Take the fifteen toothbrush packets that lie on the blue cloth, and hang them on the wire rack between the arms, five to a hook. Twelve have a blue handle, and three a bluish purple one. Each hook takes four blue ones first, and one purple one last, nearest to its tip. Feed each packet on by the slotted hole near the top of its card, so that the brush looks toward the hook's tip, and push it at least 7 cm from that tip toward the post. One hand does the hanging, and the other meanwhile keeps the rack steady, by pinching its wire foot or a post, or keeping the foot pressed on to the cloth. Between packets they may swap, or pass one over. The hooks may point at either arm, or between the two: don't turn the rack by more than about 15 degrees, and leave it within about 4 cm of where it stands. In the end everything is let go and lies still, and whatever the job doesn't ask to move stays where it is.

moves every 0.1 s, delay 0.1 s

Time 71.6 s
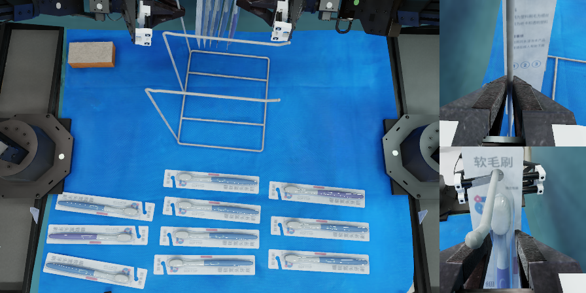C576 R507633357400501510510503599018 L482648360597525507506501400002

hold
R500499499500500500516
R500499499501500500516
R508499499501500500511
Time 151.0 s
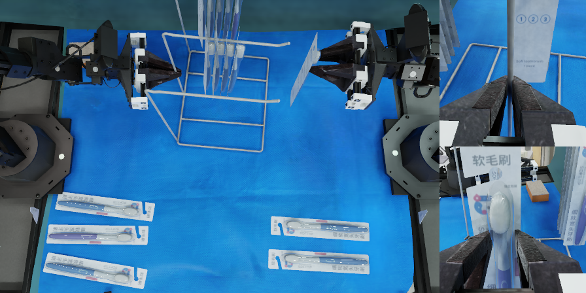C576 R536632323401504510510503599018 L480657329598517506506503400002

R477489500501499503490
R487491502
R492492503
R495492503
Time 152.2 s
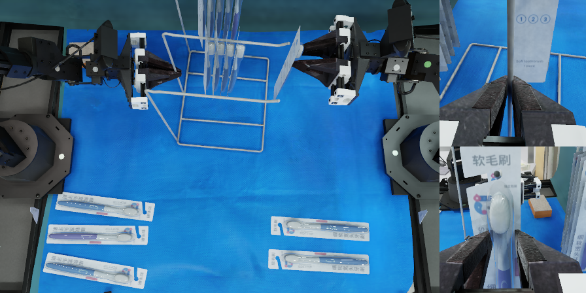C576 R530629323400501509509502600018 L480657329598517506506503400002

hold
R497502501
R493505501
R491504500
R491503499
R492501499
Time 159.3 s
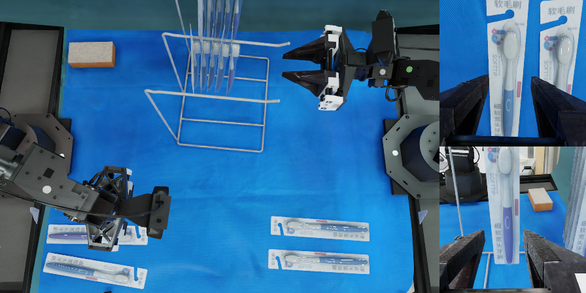C576 R528637323400501509509502600033 L448676258501600498488498401035

L497502502
L499501501
hold
hold
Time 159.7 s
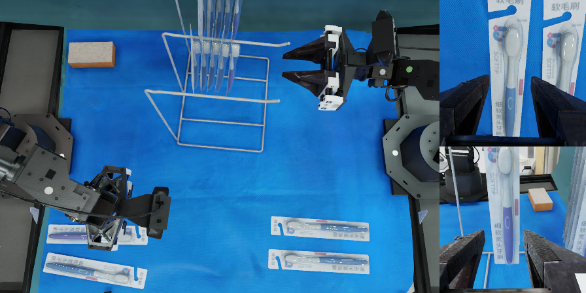C576 R528637323400501509509502600033 L448677259499600499488499401035

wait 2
L497506500
L494512501499501500500
L494521502
L495526501
L496527501
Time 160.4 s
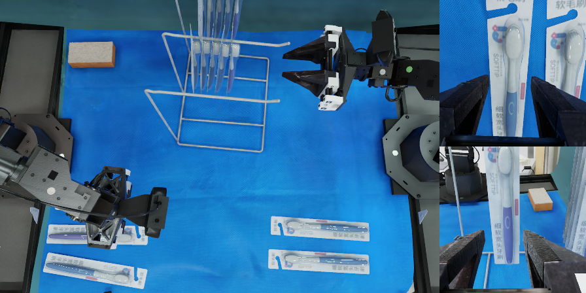C576 R528637323400501509509502600033 L446683259499600499487498401035

L497525500
L498518499500500500494
L498512500500500500494
L499507500500500500492
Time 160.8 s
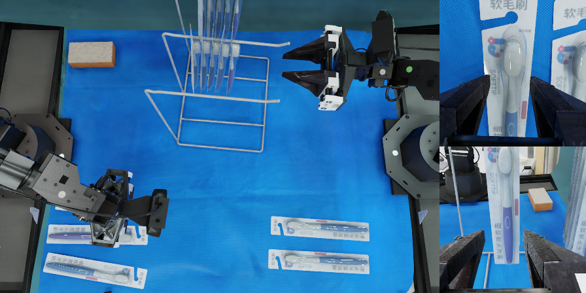C576 R528637323400501509509502600033 L445690259499600499487499401030

L500505500500500500495
L500504500
L500505500
L500504500
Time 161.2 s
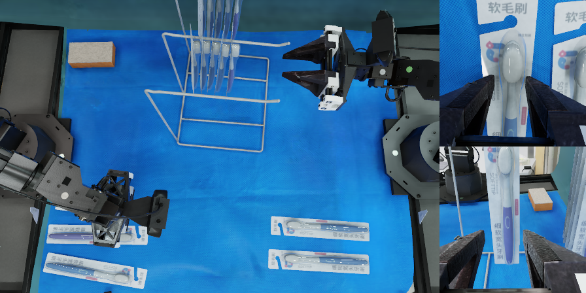C576 R528637323400501509509502600033 L445691259499600499487498401026

L499503500
L499502500
L499502501
L499502501499500500482
L499501500499500500482
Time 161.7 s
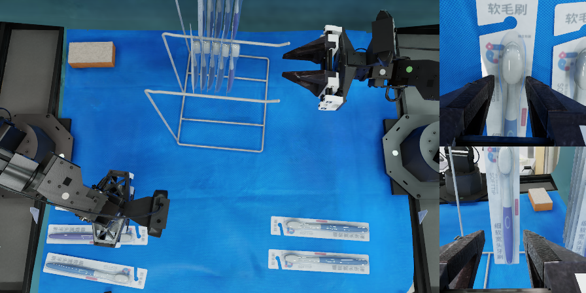C576 R528637323400501509509502600033 L445691259500600498487498401020

L499501501500499500489
L499501501500500501489
L499501501500500501489
L499501501
hold
L499501501
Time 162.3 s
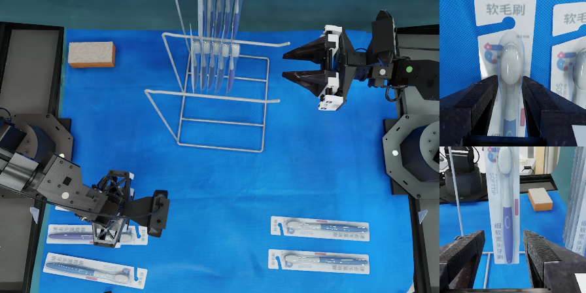C576 R528637323400501509509502600033 L445691259500600498487498401020

L499501501
L499501501
L499501501
L499501501
L499501501
L499501501
L499501501
L499501501
L499494501
L500486501
L512469500500495500490
L527454497500490498490
L551460497500480497490
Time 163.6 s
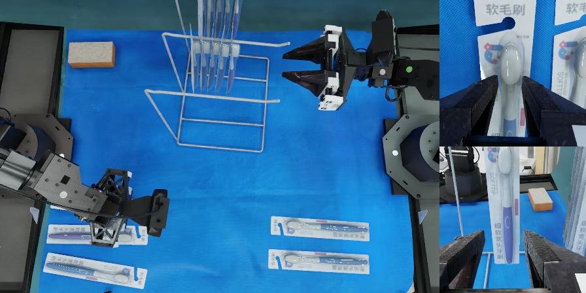C576 R528637323400501509509502600033 L447685259496600499491499400020

L567473499501474498490
L576486502501470498490
L578491503501470498490
L579491503501470498490
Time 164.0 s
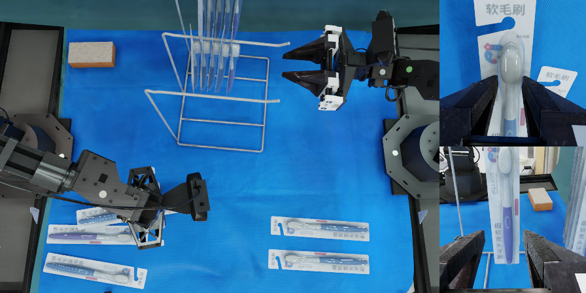C576 R528637323400501509509502600033 L469680259496600500525501403020

L579489503501470498490
L578490504500470497490
L578491506500470496490
L578492507500469495490
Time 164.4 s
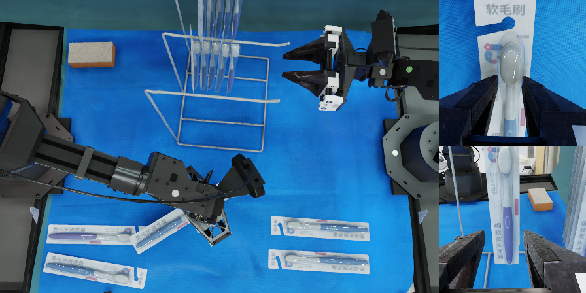C576 R528637323400501509509502600033 L495681260495600500559503419020

L578492507500468494490
L564502507499474494490
L551511507499479494490
L531510504499488495490
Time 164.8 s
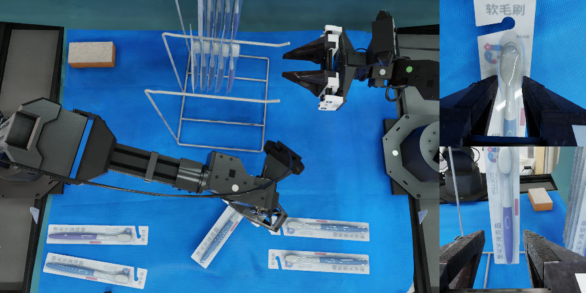C576 R528637323400501509509502600033 L517688263497600499582502443020

L518504503499494495490
L511497501499498495490
L509497501500498496490
L507499501500498497490
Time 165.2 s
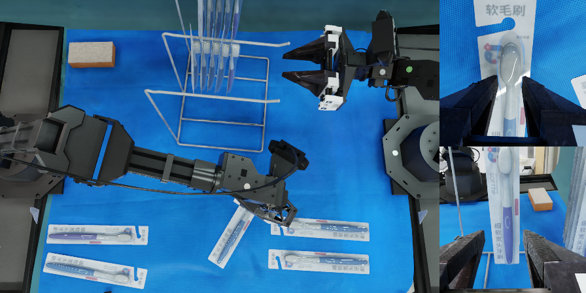C576 R528637323400501509509502600033 L520691263499600499584500446020

L506499502500498497490
L505499502
L504499502
L503499502
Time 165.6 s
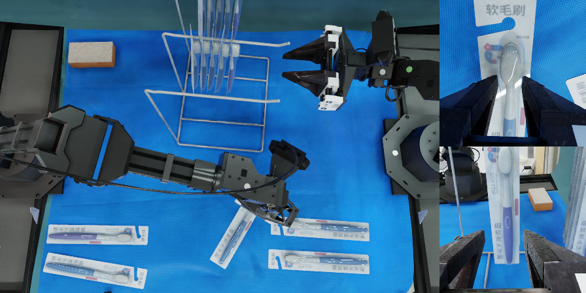C576 R528637323400501509509502600033 L521691263500600498584499446020

L502499502
L502499502
L503499502
L503498502
L503498502
L502499502
L502499502
L503498502
L502499502
L502499502
L502499502
L502499502
L502499502
L502499502501499499515
L503498502501499499515
L502490502501499499511
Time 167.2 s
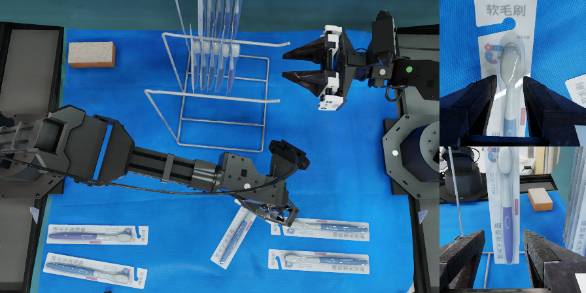C576 R528637323400501509509502600033 L521691263501600499585499447031

L502482502
L494464495500504499500
L486447488500508499500
L469445474500517499500
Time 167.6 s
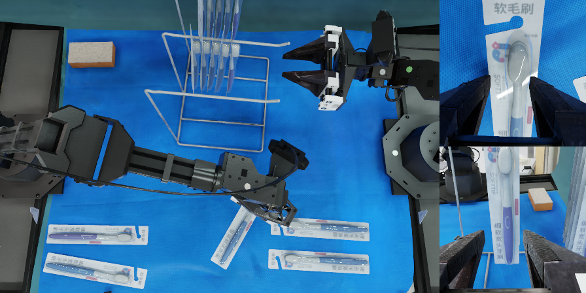C576 R528637323400501509509502600033 L518689263496600500583503444033

L453450461500525498500
L443462456500529498500
L440468457500530497500
L440471462499528497500
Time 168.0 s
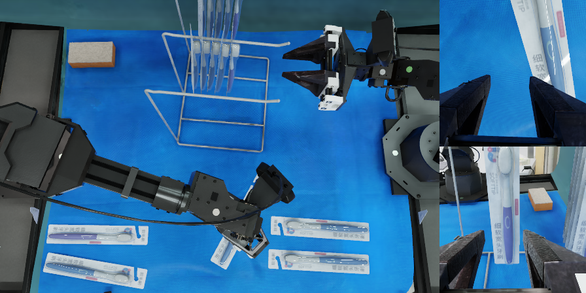C576 R528637323400501509509502600033 L498680249493600502559506420033

L440471464499528496500
L439473466498528496500
L438475466497528495500
L437478466496528495500
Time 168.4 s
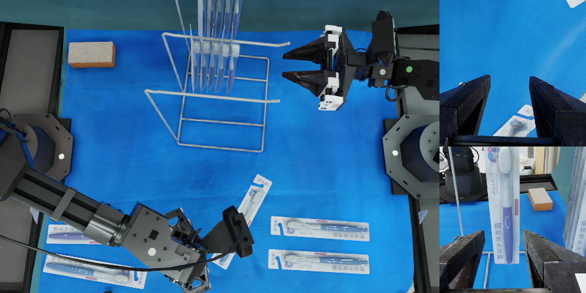C576 R528637323400501509509502600033 L475676237494600503528505404033

L437480466496528495500
L437486467496528496500
L438492469495528496500
L458509479496519496500
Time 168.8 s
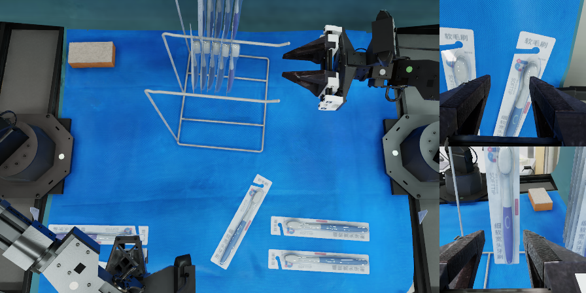C576 R528637323400501509509502600033 L452674226496600502493502400033

L477522488497510497500
L494520496497503497500
L499516499
L501506498
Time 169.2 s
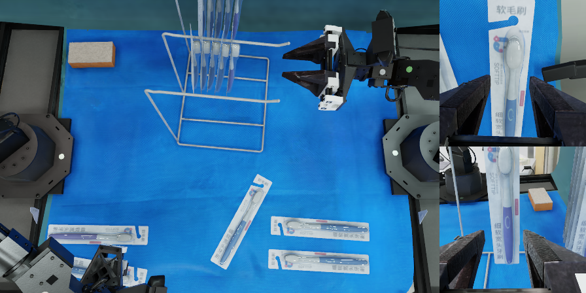C576 R528637323400501509509502600033 L446682223499600500484500401033

L501500498
L501496498
L501496498
L501496498
L501496498
L501496498
L501496498
L501496498
L501496498
L501497499
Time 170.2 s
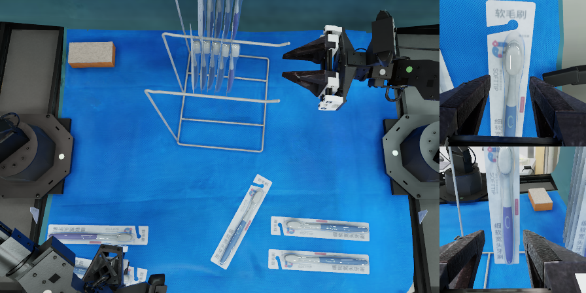C576 R528637323400501509509502600033 L446683223499600499484499401033

L501497499
L501498499
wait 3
L493506501500501500500
L485513504
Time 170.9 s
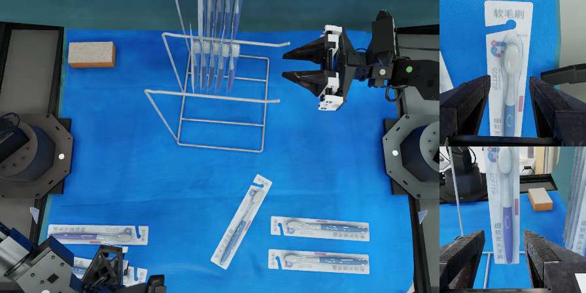C576 R528637323400501509509502600033 L446683223500600498484498401033

L485519505
L489523505
L494519505
L496518505502499502500
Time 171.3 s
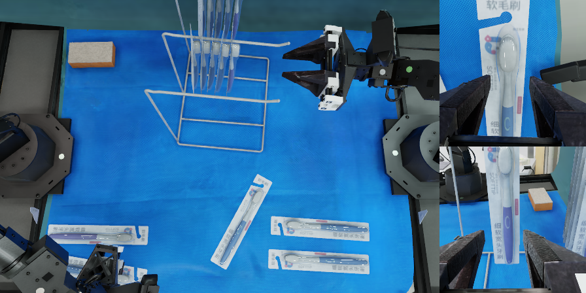C576 R528637323400501509509502600033 L443687223501600497482497402033

L496515505502500503493
L496514506503500503493
L496514506503499502495
L496514506503499502500
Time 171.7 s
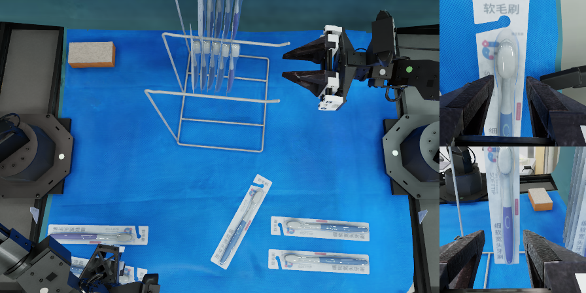C576 R528637323400501509509502600033 L443689222501600497483497402026

L496513506502500502500
L496511506502500502500
L496510507502499502500
L496509507503500502500
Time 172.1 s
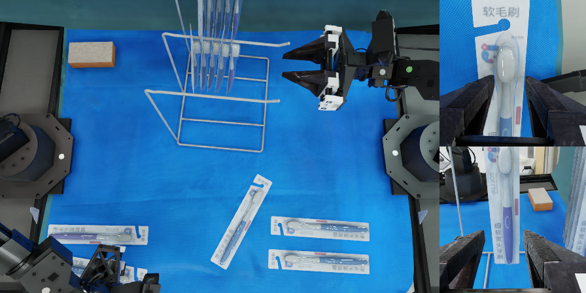C576 R528637323400501509509502600033 L443690222501600497483497402026

L496509507503500503482
L495509507503500503482
L497506505502500502490
L497506505502500502490
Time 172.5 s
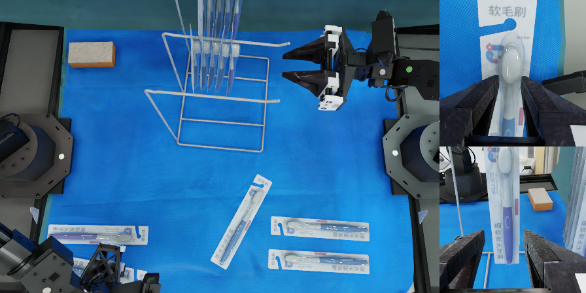C576 R528637323400501509509502600033 L443690222501600497483497402018

L497506505502500502491
L497506505
L497506505
L497506505
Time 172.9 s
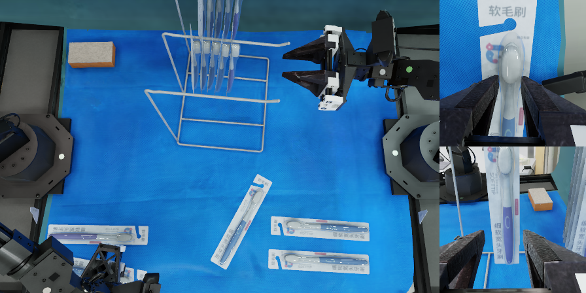C576 R528637323400501509509502600033 L443690222501600497482497402018

L497506505
L497506505
L496506505
L496506505
L497505504
L497506505
L497506505
L497506505
L497506505
L497506504
L497506505
L496506505
L497506505
L497505504
L497506505
L497498505
L497488505
L510471506502492501490
L525455505500486500490
L550460509498474498490
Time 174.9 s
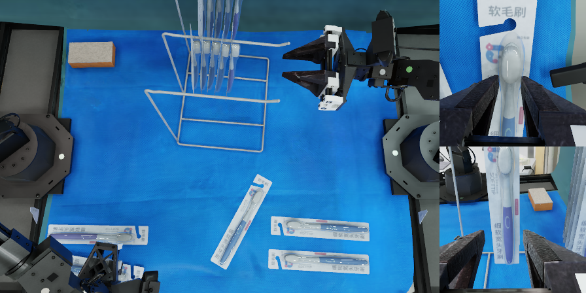C576 R528637323400501509509502600033 L444684225497600501489501401018

L566473515498465497490
L574485523499461497490
L574491529500461498490
L572494535500462498490
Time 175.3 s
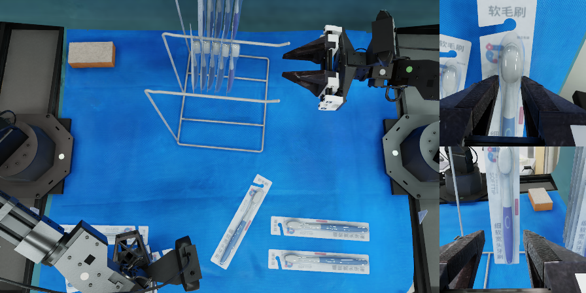C576 R528637323400501509509502600033 L467679232499600500533500406018

L570495539499462498490
L567496545499462497490
L564497548499463497490
L552509544500470498490
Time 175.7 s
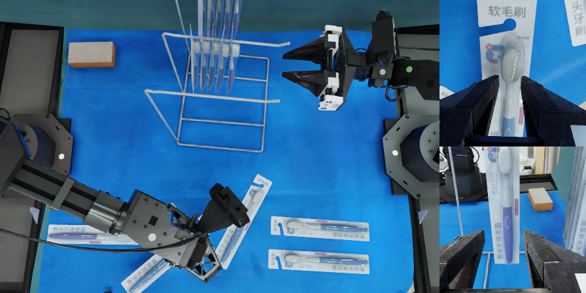C576 R528637323400501509509502600033 L489679247500600500573500431018

L542519538500476498490
L526520523500485498490
L515515509499493497490
L509508502499498497490
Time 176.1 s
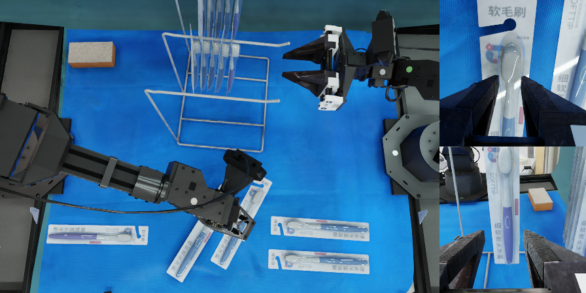C576 R528637323400501509509502600033 L499687258500600500586500448018

L505506501
L503504501
L502503501
L501501500
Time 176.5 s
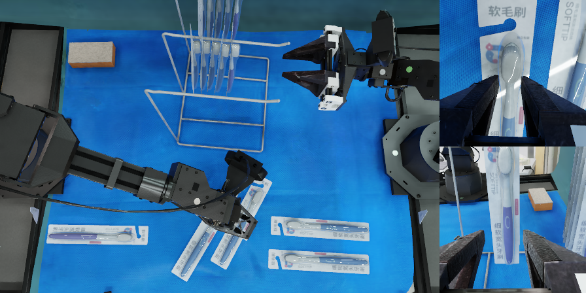C576 R528637323400501509509502600033 L500690257501600500586499448018

hold
hold
hold
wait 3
L500499500500499500516
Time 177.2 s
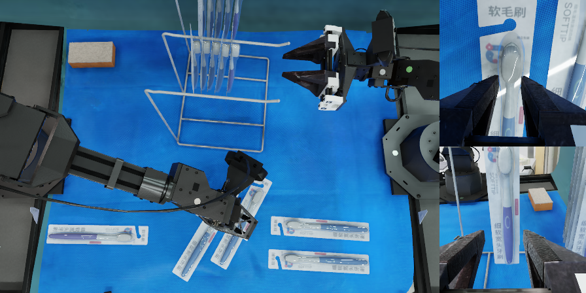C576 R528637323400501509509502600033 L500690257502600500586498448018

L500499500500499500516
L500491500500500500512
L501483500
L493464497500505500500
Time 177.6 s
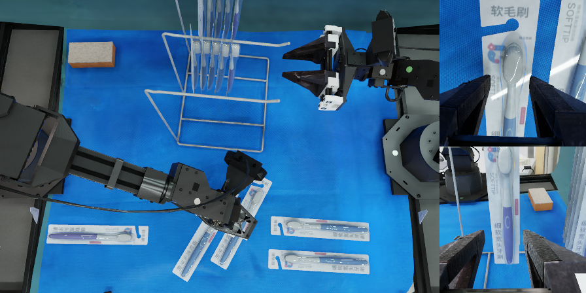C576 R528637323400501509509502600033 L499690258500600500586500449033

L487444493500510498500
L467447487499522498500
L448462480500532499500
L435476478500537500500
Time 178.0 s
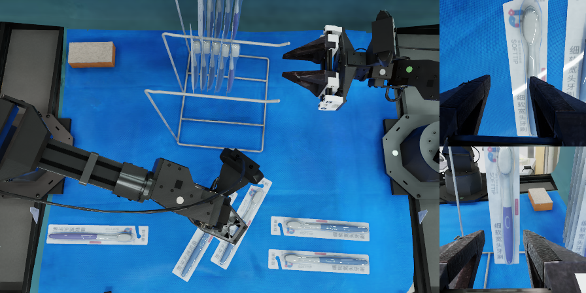C576 R528637323400501509509502600033 L488677255499600501573502431033

L432480478500538499500
L432483481499538499500
L432486483499538499500
L434493485498537499500
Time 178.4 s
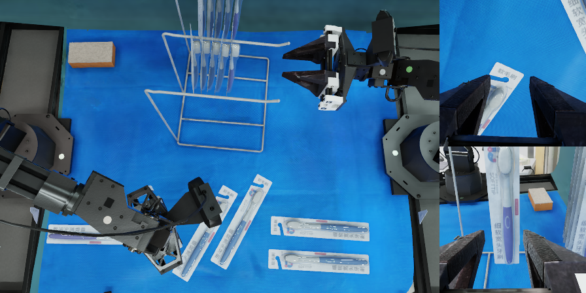C576 R528637323400501509509502600033 L464672248498600501532501405033

L435500485498536499500
L456518490498525499500
L476532494499514499500
L492531498499505500500
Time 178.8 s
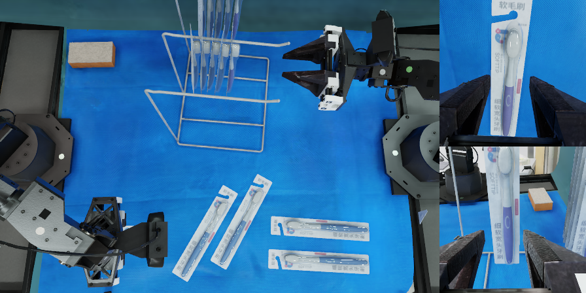C576 R528637323400501509509502600033 L446676244500600499500499400033

L498524500
L499513499
L499506499
L500503499
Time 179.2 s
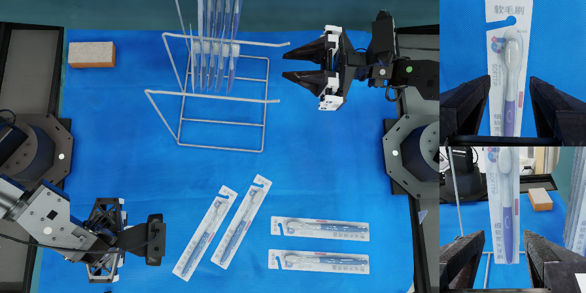C576 R528637323400501509509502600033 L446682244500600498499498400033

L500503499
L500503499
L500502499
hold
hold
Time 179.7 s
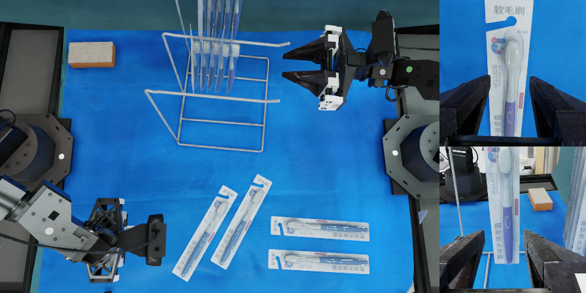C576 R528637323400501509509502600033 L446682244499600499498499400033

hold
hold
L494507500501501499500
L487513500
L488518501
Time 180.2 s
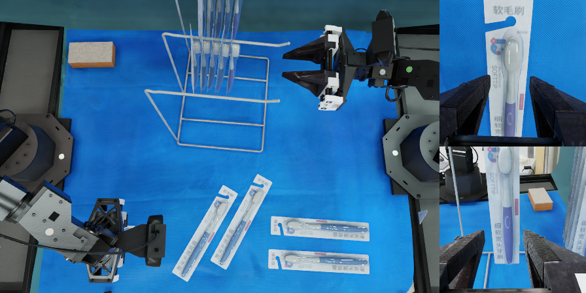C576 R528637323400501509509502600033 L444684244500600499497499400033

L492520501
L496516502
L498512502
L498508502501499500492
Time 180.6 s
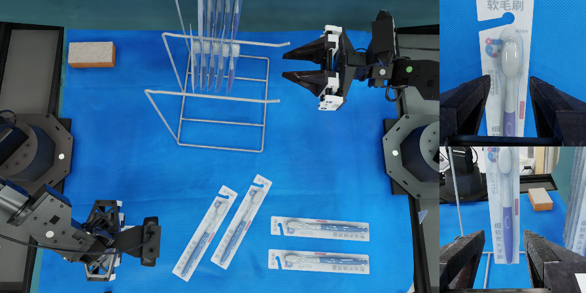C576 R528637323400501509509502600033 L443690244500600499497499400033

L499506501501499500492
L499505501501500501495
L498506502
L499504502
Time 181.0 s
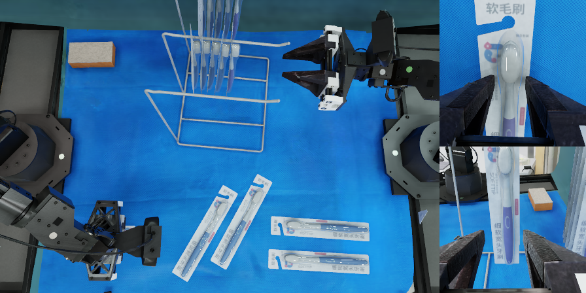C576 R528637323400501509509502600033 L442691244500600500497500400026

L499503501
L499503501
L499502501
L499501501500499500482
L499501501500499500482
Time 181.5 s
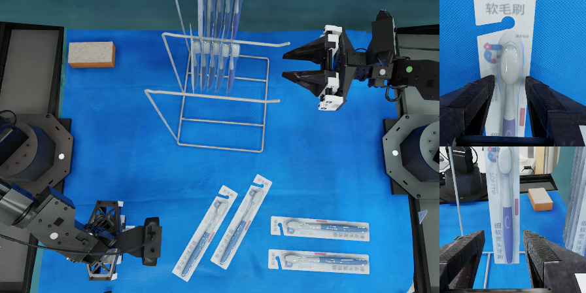C576 R528637323400501509509502600033 L443691244500600500497500400020

L499501502500500500489
L499501502500500500489
L499501502500499500489
L499501502
L499501502
L499501502
L499501502
L499501502
L499501502
L499501502
L499501502
L499501502
L499501502
L499501502
L499501502
L499501502
L499501502
L499492502
L499484502
L510467503500492500490
L523454503500484499490
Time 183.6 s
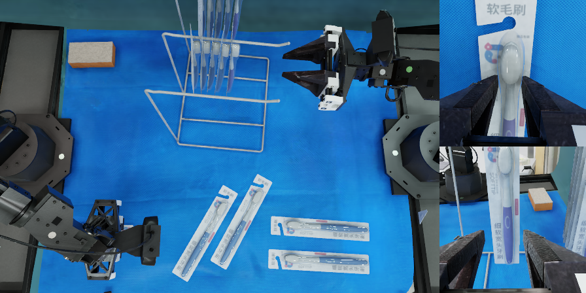C576 R528637323400501509509502600033 L442688245498600501499501400019

L541463508499472498490
L551478512499464497490
L557489515499460497490
L558493515500460498490
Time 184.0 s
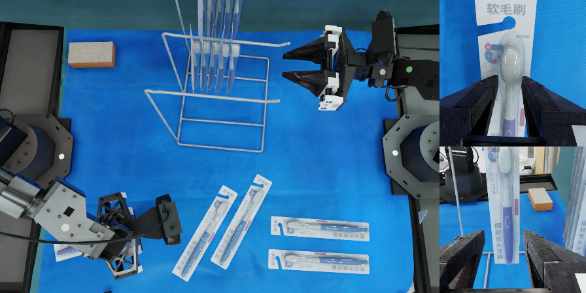C576 R528637323400501509509502600033 L457680248499600501538501408019

L557495516500461498490
L557496517499461498490
L550507517499466497490
L543517516499471497490
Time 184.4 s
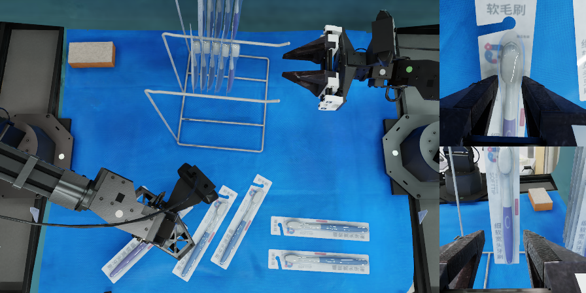C576 R528637323400501509509502600033 L475682254499600501576501435019

L528519509499483497490
L516515505499492498490
L508509501499497498490
L506505501499498498490
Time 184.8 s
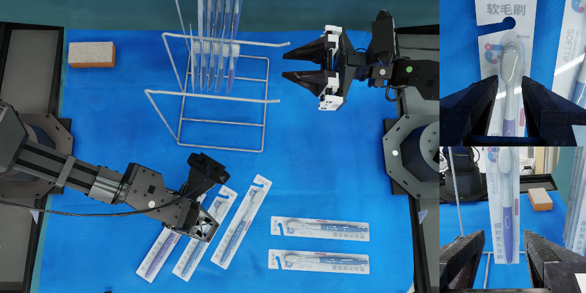C576 R528637323400501509509502600033 L481690256500600500585500447019

L504502501
L502501502
L502500502
L501500502
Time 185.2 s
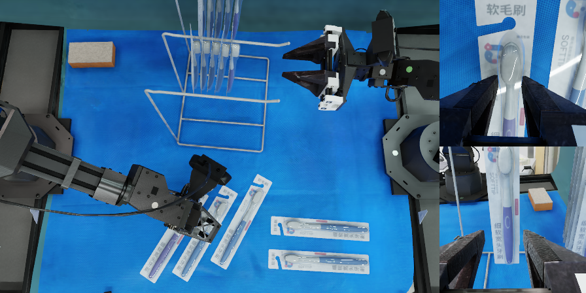C576 R528637323400501509509502600033 L482691256501600500585499447019

L501499502
L501499502
L501499502
L501499502
L501499502
L501499502
L500499503
L500499503
L500499503
L500499503
L500499503
L500499503
L500500503
R499503495500500497500 L500499503500499500515
R497507489499500494500 L500499503500499500515
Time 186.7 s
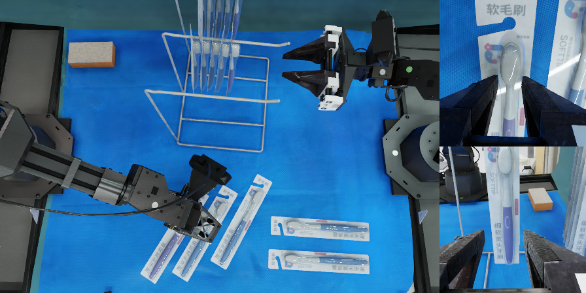C576 R529638324400503510510502600033 L482691256501600499585498448022

R496516475498499486500 L500491502501499500511
R496524463498499479500 L500483502
R499529454497499473500 L498463508503504496500
R501532451496499470500 L499442513504507490500
